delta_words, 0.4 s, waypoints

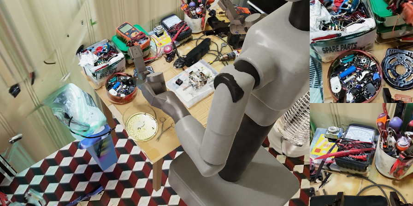R 268 1080 1149, -60 58 55, 67 -1 74, 70. L -93 1089 852, -37 66 65, 90 7 44, 57. Camera 1239, 0 83 56, 100 -1 0

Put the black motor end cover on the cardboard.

L right 28 down 18 away 38 tipnear 18 cw 20 tipleft 1 close 1
